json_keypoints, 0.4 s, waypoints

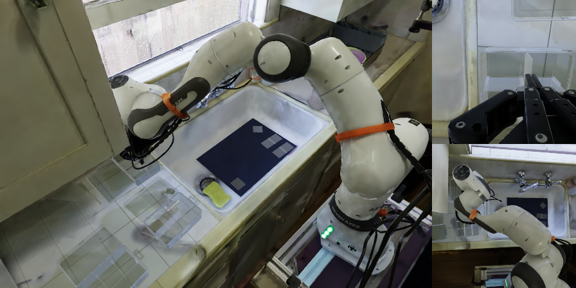R 627 333 83, -1 0 -100, -9 100 0, 1. Camera -49 565 868, 51 -46 -73, -67 -74 0
{"arm": {"points": [627.8, 332.6, 203.4, 627.8, 322.2, 83.3, 625.9, 343.2, 83.4]}}

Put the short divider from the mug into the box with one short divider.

{"arm": {"points": [629.2, 331.9, 201.1, 629.3, 322.1, 81.1, 627.5, 342.1, 81.2]}}
